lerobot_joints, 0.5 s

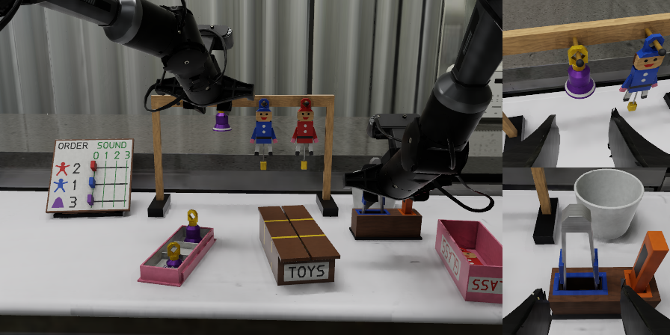R joints 7 106 -47 6 -23 -2, 462 -250 96, 85 5 -52, 6 -100 0, 50. L joints -35 117 -97 55 30 -65, 521 31 224, 86 -9 -50, -13 -99 -4, 33. Camera -271 -71 323, 97 5 -25, 5 -100 0
{"right_j1.pos": 6.8, "right_j2.pos": 105.7, "right_j3.pos": -46.5, "right_j4.pos": 5.7, "right_j5.pos": -23.5, "right_j6.pos": -2.4, "right_grip.pos": 50, "left_j1.pos": -34.6, "left_j2.pos": 117.2, "left_j3.pos": -96.8, "left_j4.pos": 54.7, "left_j5.pos": 29.6, "left_j6.pos": -64.8, "left_grip.pos": 33}

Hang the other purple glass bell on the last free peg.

{"right_j1.pos": 6.8, "right_j2.pos": 105.7, "right_j3.pos": -46.5, "right_j4.pos": 5.7, "right_j5.pos": -23.5, "right_j6.pos": -2.4, "right_grip.pos": 50, "left_j1.pos": -28.2, "left_j2.pos": 107.6, "left_j3.pos": -71.8, "left_j4.pos": 44.9, "left_j5.pos": 7.7, "left_j6.pos": -48.4, "left_grip.pos": 34}
